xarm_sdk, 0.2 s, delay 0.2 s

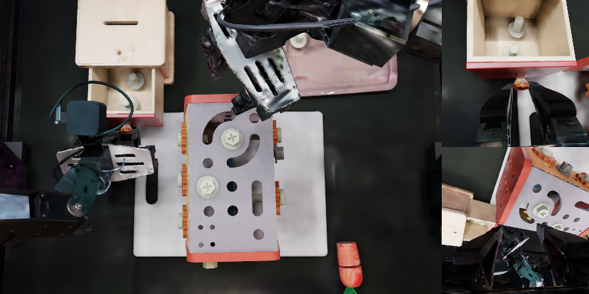R 132 1 225, -19 19 -96, -88 -46 9, 48. L 101 176 56, 63 -11 -77, 1 -99 14, 17. Camera 1 4 698, 12 1 -99, 0 -100 -1
right.set_servo_cartesian([132.2, 0.8, 225.3, 174.8, 14.9, -63.9])
right.set_gripper_position(672)
left.set_servo_cartesian([101.4, 175.6, 56.0, 169.4, -38.4, 7.2])
left.set_gripper_position(243)

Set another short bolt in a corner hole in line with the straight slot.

right.set_servo_cartesian([190.2, -16.4, 200.4, 175.7, 9.1, -79.8])
right.set_gripper_position(684)
left.set_servo_cartesian([99.2, 176.2, 53.7, 169.3, -38.6, 7.3])
left.set_gripper_position(0)
